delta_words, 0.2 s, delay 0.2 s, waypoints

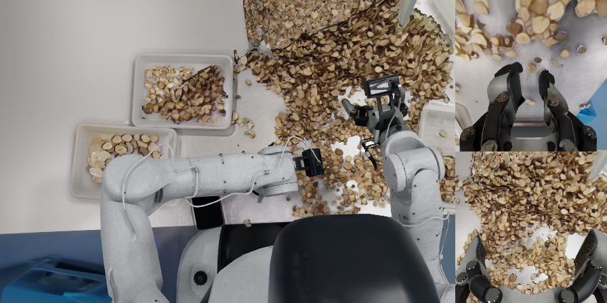R 334 1082 279, -16 59 79, 98 -4 22, 120. L 123 1249 93, 8 100 2, 18 1 -98, 20. Camera 1275, 0 99 13, 100 0 0

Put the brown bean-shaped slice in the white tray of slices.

L right 2 down 13 near 2 tipaway 0 open 1
